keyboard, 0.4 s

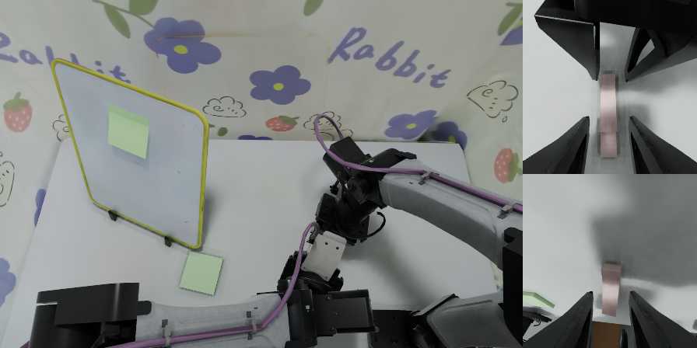R 128 668 129, -31 91 -27, 89 19 -41, 33. L 100 652 76, 24 79 56, 92 1 -40, 36. Camera 710, -1 93 38, 100 1 0

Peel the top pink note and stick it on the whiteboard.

R> f11 x1 L> f11 w1 x1
